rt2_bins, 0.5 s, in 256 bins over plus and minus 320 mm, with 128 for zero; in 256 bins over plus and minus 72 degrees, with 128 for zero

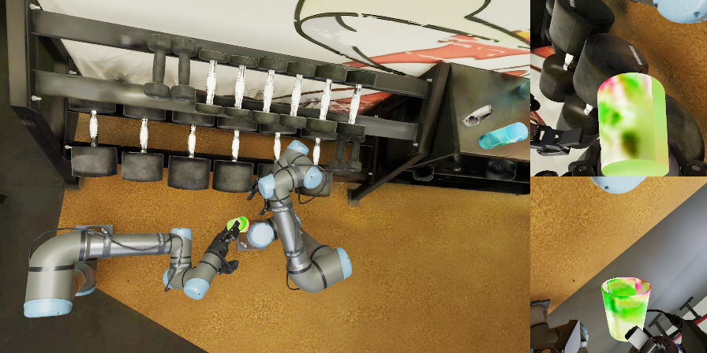R 113 -304 498, -67 43 -60, -74 -43 52, 84. L 44 -219 462, 69 -53 -49, -22 50 -84, 53. Camera 8 -8 1757, 18 -26 -95, -4 -97 26

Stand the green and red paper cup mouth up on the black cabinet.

0 126 131 126 129 130 127 11 128 128 127 128 128 128 218
